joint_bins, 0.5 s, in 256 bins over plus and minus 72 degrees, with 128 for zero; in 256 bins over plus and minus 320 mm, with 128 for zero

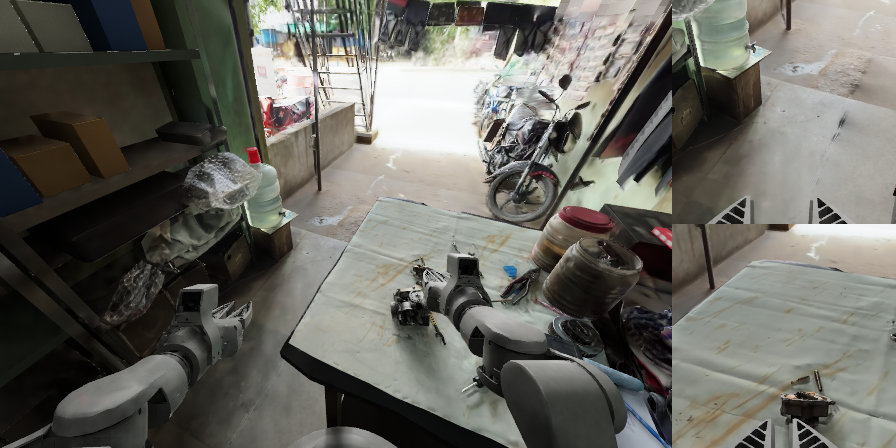R joints -80 4 -5 -153 -3 -64 -7, 496 -231 154, 86 -8 -51, -9 -100 1, 8. L joints 95 0 -3 -169 -1 70 -2, 398 242 157, 81 1 -59, 1 -100 0, 30. Base. Camera 53 26 649, 81 -1 -59, -1 -100 0

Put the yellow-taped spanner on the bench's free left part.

103 117 154 115 139 129 154 37 128 128 128 128 128 128 128 65 128 128 128
